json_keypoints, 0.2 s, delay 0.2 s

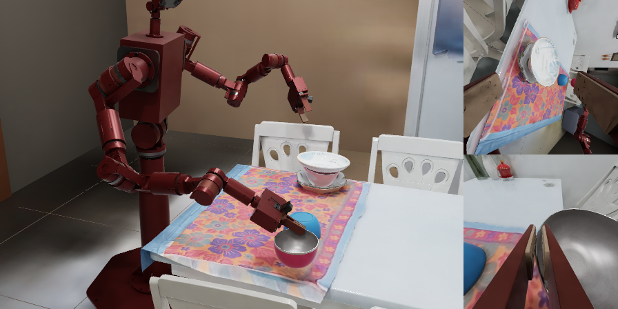R 660 -633 126, 87 -3 -49, -4 -100 -1, 5. L 622 156 243, 43 -64 -64, 18 -63 75, 73. Base. Head -31 53. Camera 734 -2044 863, -18 92 -34, 98 19 0
{"right": {"points": [554.7, -629.0, 184.4, 660.1, -620.2, 126.3, 659.1, -645.3, 126.0]}, "left": {"points": [569.8, 233.2, 319.7, 629.7, 127.0, 278.3, 613.4, 185.9, 208.2]}, "base": [0.0, 0.0, 0.000], "head": [-0.534, 0.920]}

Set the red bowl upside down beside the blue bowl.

{"right": {"points": [545.2, -630.6, 199.6, 655.9, -628.6, 152.3, 651.3, -646.7, 145.0]}, "left": {"points": [569.6, 233.0, 319.4, 629.6, 126.7, 278.3, 613.2, 186.0, 207.7]}, "base": [-0.1, 0.0, 0.000], "head": [-0.533, 0.919]}
